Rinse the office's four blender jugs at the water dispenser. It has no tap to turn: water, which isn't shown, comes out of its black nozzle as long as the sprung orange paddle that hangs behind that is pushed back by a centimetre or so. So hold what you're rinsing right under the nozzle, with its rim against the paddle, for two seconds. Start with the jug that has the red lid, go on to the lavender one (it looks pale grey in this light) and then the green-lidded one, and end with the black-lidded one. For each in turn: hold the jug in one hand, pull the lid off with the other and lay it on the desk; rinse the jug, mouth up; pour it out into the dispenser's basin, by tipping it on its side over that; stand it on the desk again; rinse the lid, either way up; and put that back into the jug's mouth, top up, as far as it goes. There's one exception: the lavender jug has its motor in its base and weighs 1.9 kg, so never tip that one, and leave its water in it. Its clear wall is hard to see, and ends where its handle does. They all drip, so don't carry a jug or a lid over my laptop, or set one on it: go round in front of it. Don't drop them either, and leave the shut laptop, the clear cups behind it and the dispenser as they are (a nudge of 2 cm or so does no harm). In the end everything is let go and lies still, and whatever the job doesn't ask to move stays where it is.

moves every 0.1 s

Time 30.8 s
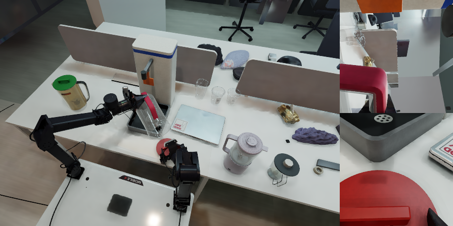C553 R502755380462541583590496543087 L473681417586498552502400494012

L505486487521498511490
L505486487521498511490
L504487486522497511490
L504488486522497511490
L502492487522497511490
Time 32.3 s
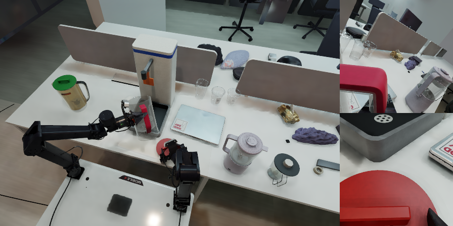C553 R502755380462541583590496543088 L474686390591495540532448421012

L489506464522511504490
L492502475517508502490
L492502475517507502490
L490505471519508502490
L492504475516507502490
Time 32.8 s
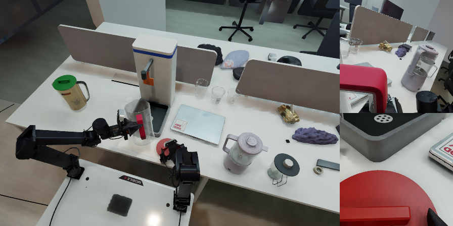C553 R502755380462541583590496543088 L469691376597494525521466408012

L492506475517508502490
L490509472519509502490
L491508476517508502490
L492511476517508502490
L491515475519508501490
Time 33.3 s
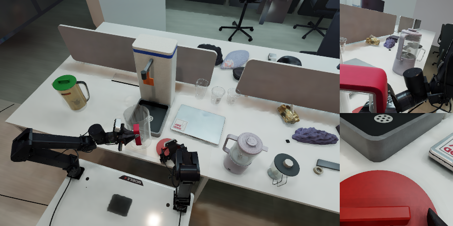C553 R502755380462541583590496543088 L465698365599495510509483402012

L492514478517507501490
L493516481516507501490
L494517485515506500490
L496513489513504499490
L499513494510502498490
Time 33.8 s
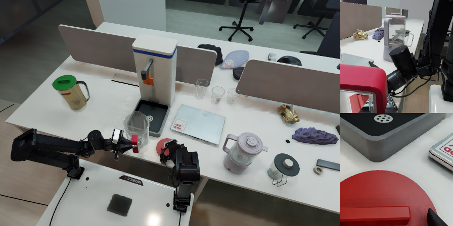C553 R502755380462541583590496543088 L462708357600499499499495400012

L500512499508500497490
L500512501507500497490
L500505500507500498490
L500502500507500497490
L500503501507499497490
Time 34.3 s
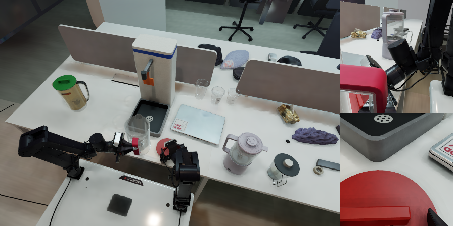C553 R502755380462541583590496543088 L463714357600498498498496400012

L499505502506499498490
L499504502506499498490
L499504501506499498490
L499506501506499499490
L500508501505499500490
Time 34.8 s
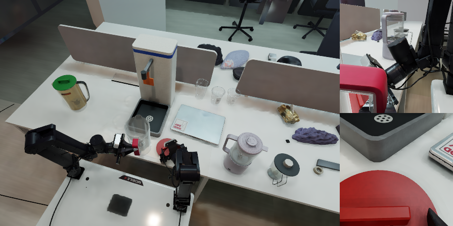C553 R502755380462541583590496543088 L463716356600495498498498400012

L500507501504499500490
L499505502504499501490
L499505502503499501490
L499505501503499502490
L499504501503499502490
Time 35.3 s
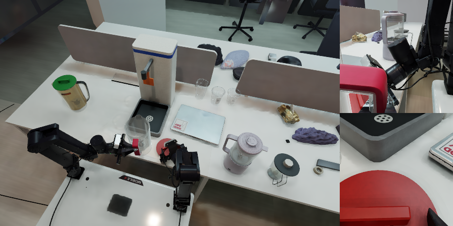C553 R502755380462541583590496543088 L463716356600495498498499400012

L499505502503499502490
L499505501503500501490
L499503501
L500502501
L500502501
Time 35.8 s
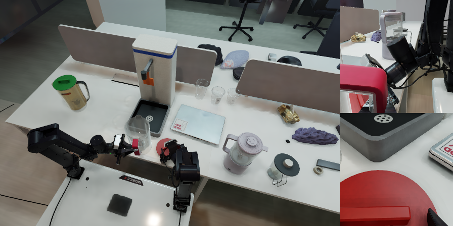C553 R502755380462541583590496543088 L462716356600495497497501400012

L500502501
L500502501
hold
hold
hold
R497499500499498501500 L500501501500500500525
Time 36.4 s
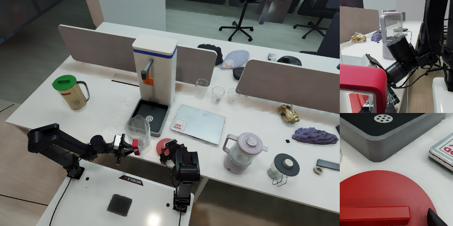C553 R502755380462541583590496543088 L462716356600495497497503400014

R494499499498497501500 L500500501500500500525
R493499498498496502500 L500501498499501500519
R493500498497497502500 L501503497497502501500
R494499498498497502460 L501503498497501501500
R497500499499499501460 L500502498
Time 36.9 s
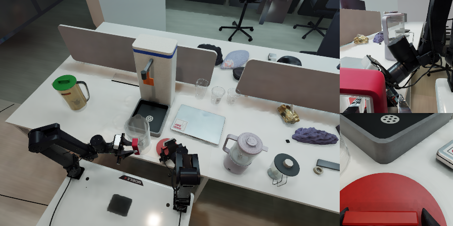C553 R500754380458543580588499547071 L462716357600494498498503400035

R499501499499499501460
R500500500500500500460 L500502499
R499500500500500500460
R499500500500500500460
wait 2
R500485500
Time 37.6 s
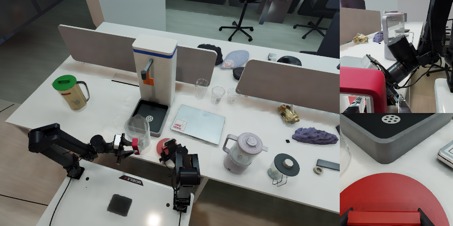C553 R500754380458543580588499547066 L462716357600494498498502400035

R500470501
R500471502
R501474503499500501490
R502471504
R501461508501499501490
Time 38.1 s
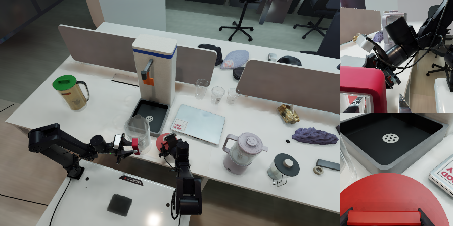C553 R500739382457541580588499547066 L462716357600495498498502400035

R500475505
R501477503
R502470503500498501490
R502457506503497501490
R501470504502498501490
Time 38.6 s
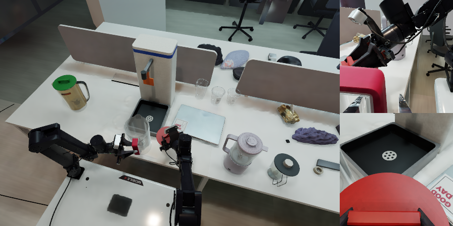C553 R501725384455540580587500548066 L462716357600495498498502400035

R500472502
R500467502501498500490
R500456503503498500490
R500469501502498500490
R497472501501498501490
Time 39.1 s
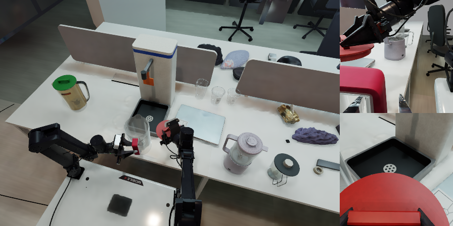C553 R501711385454539580587501550066 L462716357600495498498502400035

R494468502501497501490
R492457504503497501490
R493469503503497501490
R488475505501497501490
R482474509501497501490
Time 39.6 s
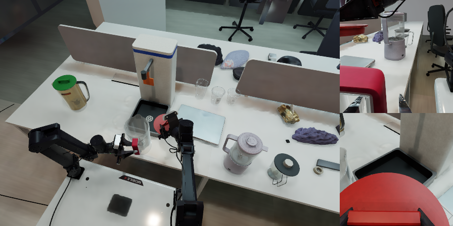C553 R497698388450538578585501553066 L462716357600495498498502400035

R478466512503497501490
R486475509
R485481513
R480482518501499501490
R474478522503498501490
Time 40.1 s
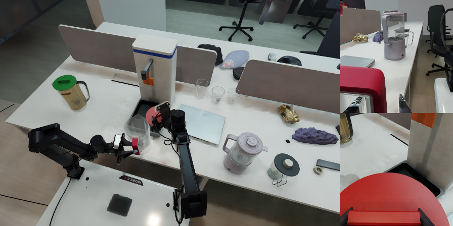C553 R487689394447537576582501557066 L462716357600495498498502400035

R483483515503499501490
R484483519504499501490
R481482525504499501490
R477480530504499502490
R485483520504499501490
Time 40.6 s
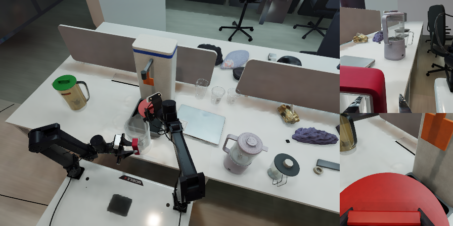C553 R477685404444536575580501560066 L462716357600495498498502400035

R487483522504500501490
R485482528504499501490
R481482533504499502490
R488486522503500501490
R489484523504500501490
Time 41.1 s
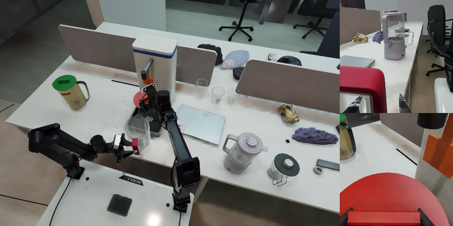C553 R470681416442534574579501561066 L462716357600495498498502400035

R489482529504499501490
R487484532504499501490
R491489520
R496490516
R501489517
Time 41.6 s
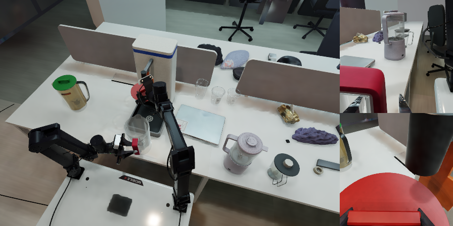C553 R466678427441532574579500562066 L462716357600495498498502400035

R503490518
R502493512
R502493509
R502492508
R504491509
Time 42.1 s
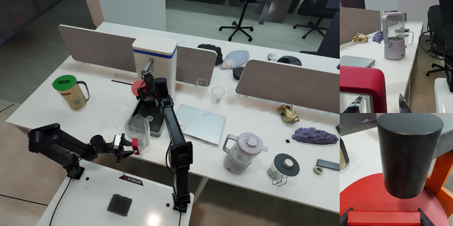C553 R466678433441533574578501562066 L462716357600495498498502400035

R504491509
R505492509503500500490
R505492509503501500490
R504492508503501500490
R504492506503501500490
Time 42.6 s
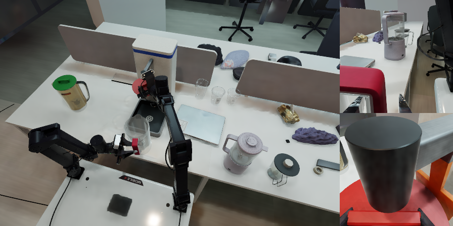C553 R467678436440533573578502563066 L462716357600495498498502400035

R504492504503501500490
R504492503503501500490
R504491503503501500490
R504491503503501500490
R503492502503501500490
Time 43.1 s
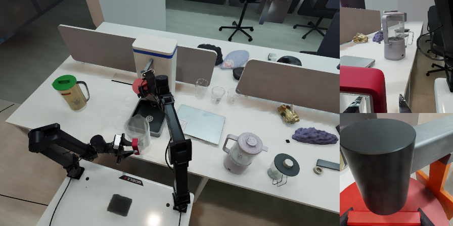C553 R467678436440533573577502563066 L462716357600495498498502400035

R502493501503501500490
R502494501503501500490
R502494501
R502496501
R501497500
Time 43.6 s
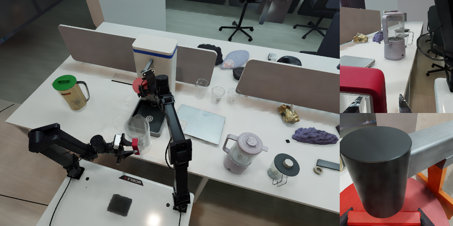C553 R467677436440531574578501563066 L462716357600495498498502400035

R501498500
hold
hold
hold
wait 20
R496500486
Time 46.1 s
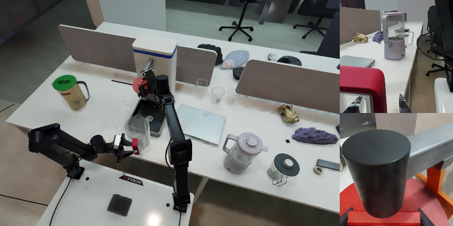C553 R468677436440531574578500563066 L462716357600495498498502400035

R492501471
R489504463498496499490
R489509462497491497490
R488514469495490497490
R486520466493487496490 L500500500500500500465
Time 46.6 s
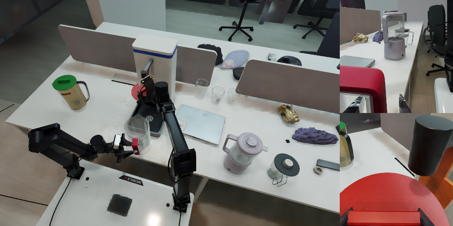C553 R467677423440532573576496565066 L462716357600495498498502400029

R486523461492484495490 L500500500500500500465
R487522461492483495490 L500500500500500500478
R486522460492483496490 L500499500501500500489
R487524457492483495490 L500499500501500500489
R487523459492484495490 L500500500501500500489
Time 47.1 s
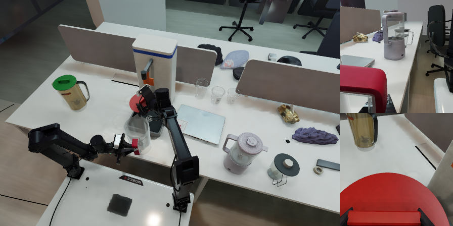C553 R465683408431541559563494578066 L462717357600495498498501400012

R487522458491483495490
R488522457491483496490
R488522458491484496490
R489517469492488498490
R491515473493489499490
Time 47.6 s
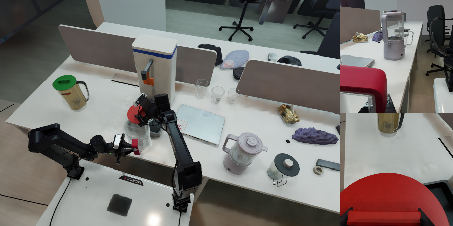C553 R463688396426548546550493587066 L462717357600495498498502400012

R492515474493489499490
R491514473492489499490
R491512475492490499490
R491512477492491500490
R492511479493492500490
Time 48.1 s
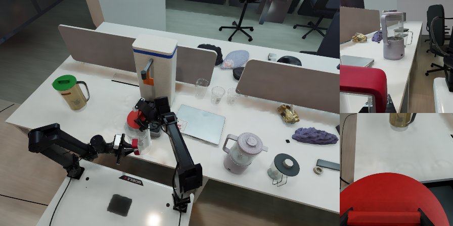C553 R462690390424552540543493590066 L462717357600495498498502400012

R492510480493493501490
R492510480493493501490
R492510480492492501490
R493509481493493501490
R493507484493494501490
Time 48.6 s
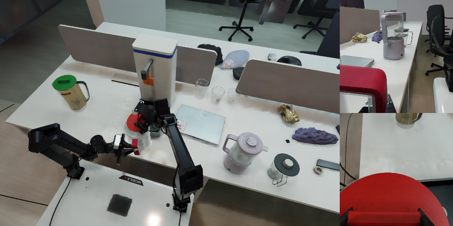C553 R462692386424553536539494592066 L462717357600495497498502400012

R493506487493495501490
R493506488493495501490
R493506489494495502490
R493506489494495502490
R495505491495496501490
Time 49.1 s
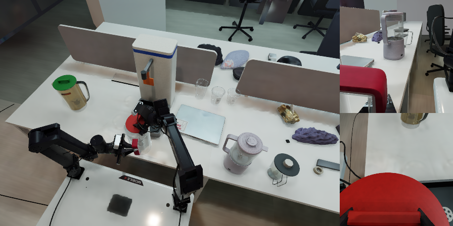C553 R461692384422554532536497593066 L462717357600495497498502400012

R497504494496498500490
R499502497
hold
hold
hold
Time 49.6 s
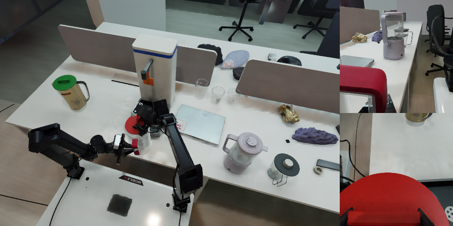C553 R460693383422555530535500594066 L462717357600495497498502400012

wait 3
R499505501
R498510501501500501490
R497514502
R497513502
R495507502502500502490
R494505502502500503490
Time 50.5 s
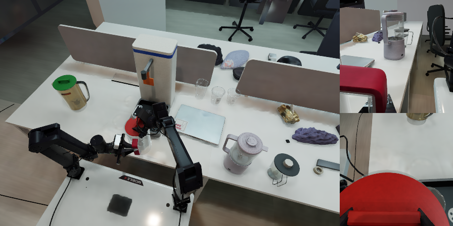C553 R459699384421553529534499594066 L462717357600495498498502400012

R493503503
R493503504501501502490
R496504503502501504490
R500507502502501506490
R502505501502501505490
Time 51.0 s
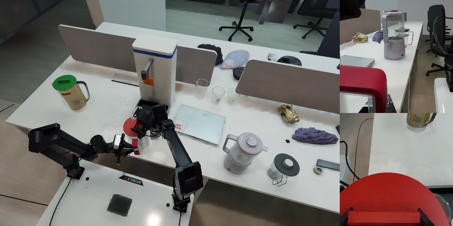C553 R457701384417547530534499594066 L462717357600495498498502400012

R503505500502501505490
R504507500502501505490
R503508500502501505490
R502506500
R502507500
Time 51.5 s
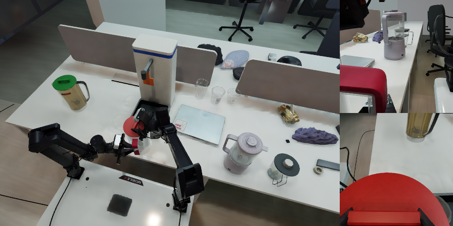C553 R457701384413539532533498594066 L462717357600495498498502400012

R503508501498502498490
R503508501498502498490
R503508501498502498490
R502508501498502498490
R502508501498502498490
R503507501498502498490
R502506501
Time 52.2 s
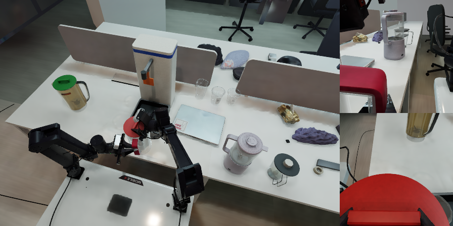C553 R457701384413539532534498594066 L462717357600495498498502400012

R501505500
R502505500
R502504500499501499523
R501503500499500499523
R500501500499500500520
R499496501
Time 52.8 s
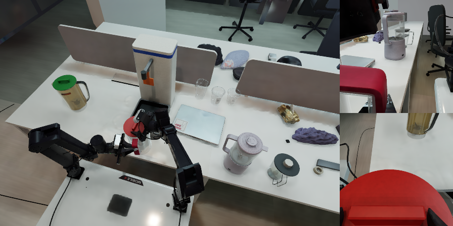C553 R457703383414540531534499594087 L462717357600495498498502400012

R510487497
R521477493
R526472490
R523465487504496502500
R523463485505495503500
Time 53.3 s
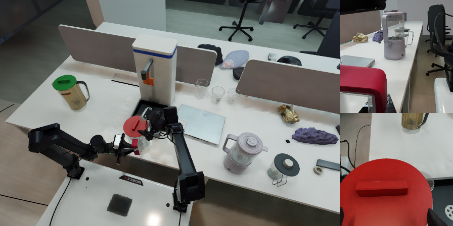C553 R469696381416543534538501593087 L462717357600495498498502400012

R524463484504495503500
R514473489504496503500
R514475488504496502460 L500495500
R520472487505497501460 L500490500
R523469487506498501462 L500488500
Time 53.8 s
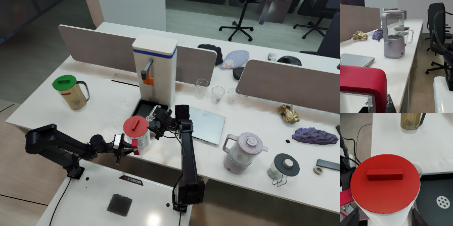C553 R480687377417544534538499592050 L462716357600497498498501400012

R522480487508500498481 L500474500
R523491489510503495492 L500460500
R519494492511503494500 L501457500501500496490
R521497494511504492500 L500453503502499495490
R524499494512506490500 L498452506502497495490
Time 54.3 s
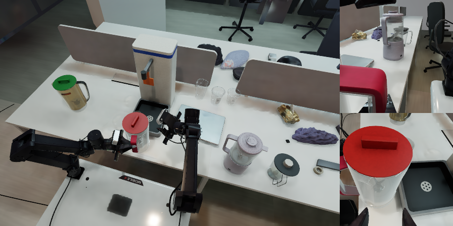C553 R492687373426550545544486589037 L462706357600501498498500400012

R519498495511505492500 L498457506502497495490
R518497496511504492500 L495462518502492494490
R520498496511504492500 L492467530502488495490
R520497496512505491500 L491467534503486494490
R518497496511504491500 L491469536504485493490
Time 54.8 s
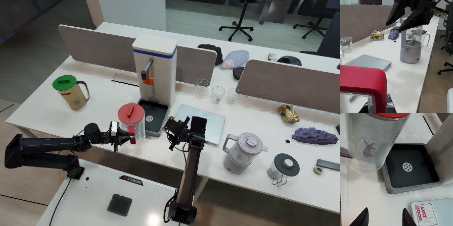C553 R502690369439554558550470581037 L459699368599502513513499401012

R519496497512504490500 L490472537504486493490
R520496497512505490500 L490474538504486493490
R520496497512505490500 L490476540505486493490
R520495498512505490500 L491478540505486493490
R519495498512504490500 L491478540506487493490
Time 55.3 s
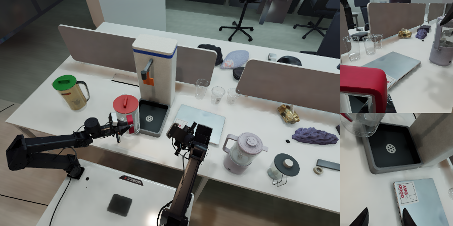C553 R513693366455556570552453571037 L455700385594504534534499406012

R511493500510502493500 L494474526506491492490
R512493500510502493500 L493474526507491492490
R516493500510503491500 L492474532507490492490
R519494499511504489500 L490476539507487492490
R512493500510501492500 L492475528507490492490
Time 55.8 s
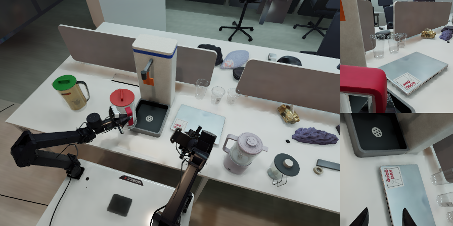C553 R520695364469555577551441563037 L452701400587504549549500413012

R512492500510502492500 L492473527508491493490
R515492500511503491500 L491472532508490493490
R518492499511504489500 L488472539508487493490
R512491501509501491500 L490473528508489493490
R512492500509501491500 L490473527508490493490
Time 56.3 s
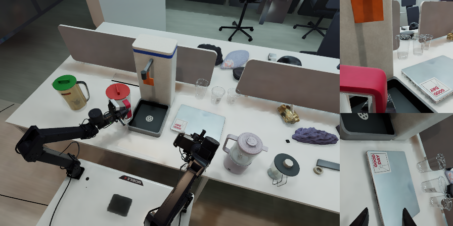C553 R528696362482552583548431554037 L448701414578503563563501422012

R516493499510502490500 L490472532508489494490
R518493499511503489500 L488472538508487494490
R510489501510500491500 L489472528508489494490
R510489501510501491500 L489475527508490494490
R514490499511502489500 L488476532508489495490
